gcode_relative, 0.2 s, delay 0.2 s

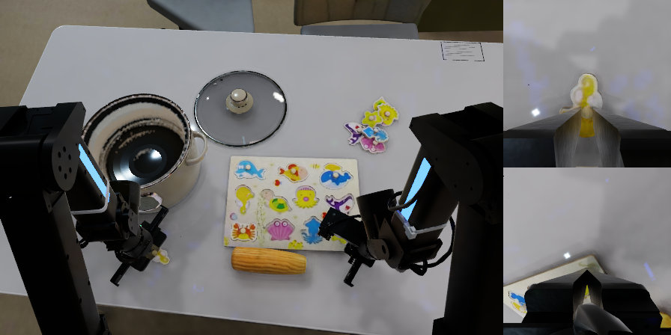R 239 -174 23, 29 10 -95, -81 55 -19, 0. L 231 254 19, 7 -5 -100, -84 54 -9, 11. Camera -1 0 850, 46 5 -89, -1 -100 -6

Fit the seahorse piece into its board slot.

T1 G91 G1 X0.5 Y0.6 Z0.6 A0.1 B-0.1 C-0.3 S0.0
T2 G91 G1 X-0.1 Y-0.2 Z11.4 A0.0 B0.0 C0.0 S0.0
